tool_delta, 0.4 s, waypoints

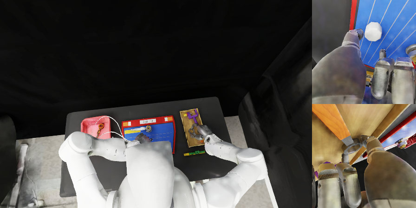R 253 1278 382, -48 86 17, -31 2 -95, 41, tips -53 -69 198, -49 -120 198, -26 -77 96, -8 -80 90, 10 -87 79. L -78 1227 265, -1 100 -1, 38 2 92, 57, tips -53 63 196, -52 129 197, -25 79 99, -6 81 93, 14 87 83. Camera 1295, -1 90 43, 100 1 0

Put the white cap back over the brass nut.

R500500500500500500518t496508501i496491501 L498500530499500503502t500501500i500500500
